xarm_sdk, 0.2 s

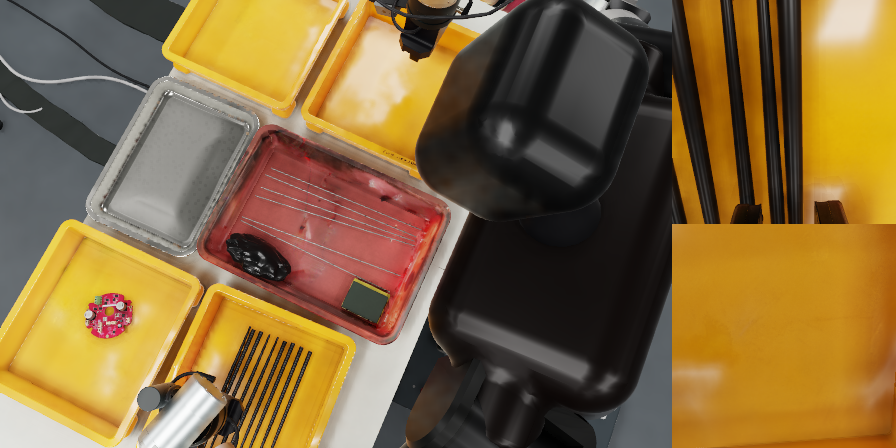R 257 -392 152, -1 -2 -100, -10 -100 2, 45. L 327 390 31, 0 0 -100, 100 4 0, 21. Camera 166 204 1104, 9 -20 -97, -91 -42 0
right.set_servo_cartesian([257.0, -392.3, 151.5, 178.7, 0.4, -5.5])
right.set_gripper_position(850)
left.set_servo_cartesian([326.6, 389.8, 31.2, 179.9, 0.1, 92.4])
left.set_gripper_position(399)

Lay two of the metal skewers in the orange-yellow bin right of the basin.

right.set_servo_cartesian([268.0, -336.6, 146.9, 178.6, 0.4, -3.0])
left.set_servo_cartesian([325.9, 391.9, 60.7, 180.1, 0.1, 92.9])
left.set_gripper_position(558)
